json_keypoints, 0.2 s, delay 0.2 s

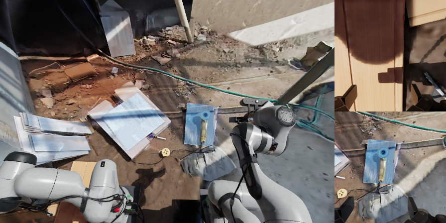R 350 -358 638, 48 1 -88, -1 -100 -1, 89. L 80 728 46, 6 -20 -98, -2 98 -20, 90. Camera -132 26 1418, 56 0 -83, 4 -100 2
{"right": {"points": [292.6, -359.3, 743.6, 350.0, -303.7, 638.6, 349.3, -413.1, 637.4]}, "left": {"points": [73.1, 752.8, 163.3, 79.1, 782.0, 34.8, 81.7, 674.8, 57.2]}}

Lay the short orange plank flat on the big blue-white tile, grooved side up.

{"left": {"points": [74.4, 752.9, 152.3, 79.6, 781.8, 23.7, 82.3, 674.6, 46.4]}}
